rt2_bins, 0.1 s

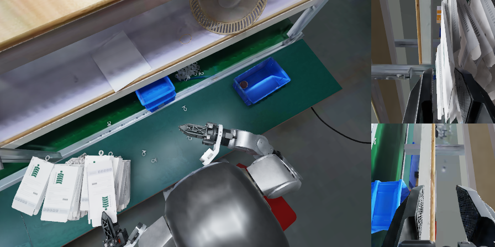R 199 -34 229, 67 75 -1, 1 0 100, 31. L 100 282 152, 100 -7 1, 1 0 -100, 19. Camera 112 7 717, 19 -11 -97, -50 -87 0

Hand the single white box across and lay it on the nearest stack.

0 128 128 128 128 128 128 155 127 128 128 128 128 128 194
